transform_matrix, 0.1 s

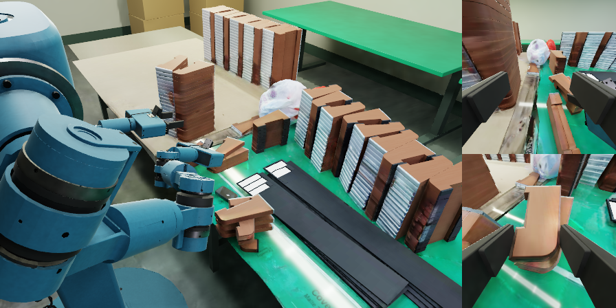R 536 165 66, 77 37 -52, 43 -90 0, 51. L 445 285 186, 98 3 -21, 3 -100 1, 72. Camera 5 -720 801, 46 67 -58, 83 -56 0
right matrix: 0.470 0.433 0.769 0.536 0.225 -0.901 0.370 0.165 0.853 0.000 -0.521 0.066; gripper: 0.051
left matrix: 0.207 0.030 0.978 0.445 0.012 -1.000 0.028 0.285 0.978 0.006 -0.208 0.186; gripper: 0.072

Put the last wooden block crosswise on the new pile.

right matrix: 0.470 0.432 0.770 0.536 0.225 -0.902 0.369 0.165 0.854 0.000 -0.521 0.066; gripper: 0.030
left matrix: 0.207 0.030 0.978 0.445 0.012 -1.000 0.028 0.285 0.978 0.006 -0.207 0.186
